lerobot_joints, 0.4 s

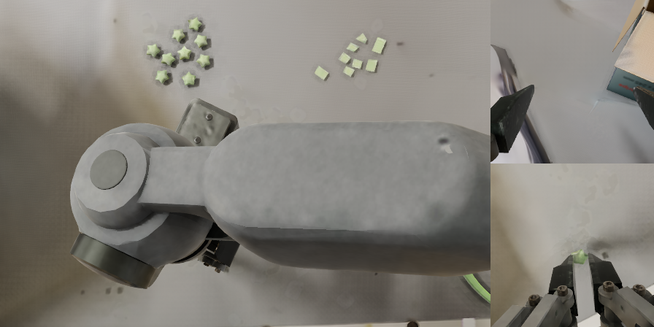R joints -9 50 -71 113 142 18 71, 241 -88 30, 0 0 -100, -40 -92 0, 15. L joints 103 -46 -87 -86 -25 11 74, 289 580 254, 71 -39 -59, -47 -88 1, 88. Camera 146 -197 857, 21 8 -97, 3 -100 -8
{"right_j1.pos": -8.6, "right_j2.pos": 50.5, "right_j3.pos": -71.2, "right_j4.pos": 113.1, "right_j5.pos": 142.3, "right_j6.pos": 18.2, "right_j7.pos": 71.2, "right_grip.pos": 17, "left_j1.pos": 103.1, "left_j2.pos": -45.7, "left_j3.pos": -87.4, "left_j4.pos": -85.7, "left_j5.pos": -25.2, "left_j6.pos": 10.9, "left_j7.pos": 74.4, "left_grip.pos": 100}

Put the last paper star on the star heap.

{"right_j1.pos": -7.3, "right_j2.pos": 50.5, "right_j3.pos": -71.9, "right_j4.pos": 113.6, "right_j5.pos": 143.2, "right_j6.pos": 18.8, "right_j7.pos": 71.0, "right_grip.pos": 14, "left_j1.pos": 103.1, "left_j2.pos": -45.7, "left_j3.pos": -87.4, "left_j4.pos": -85.7, "left_j5.pos": -25.2, "left_j6.pos": 10.9, "left_j7.pos": 74.4, "left_grip.pos": 100}
